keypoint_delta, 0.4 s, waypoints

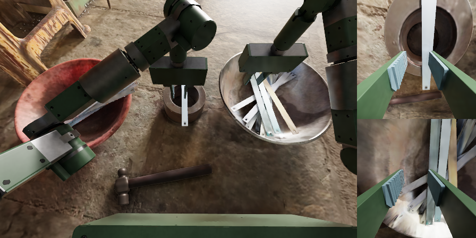R 260 449 363, 0 99 13, 100 0 0, 40. L 0 464 316, 1 100 2, 100 -1 -5, 36. Camera 579, 0 90 43, 100 0 0

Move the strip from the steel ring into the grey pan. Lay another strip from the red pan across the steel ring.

R395414491505501498496501498 L358417482510499497506501526
